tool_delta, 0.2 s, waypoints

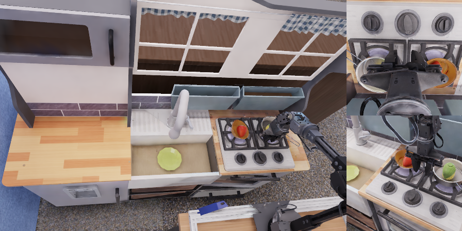R 486 732 349, 1 100 -1, -99 0 -12, 25. Camera 814, 16 86 48, 98 -18 0

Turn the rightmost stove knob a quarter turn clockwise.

R519471499500496502499
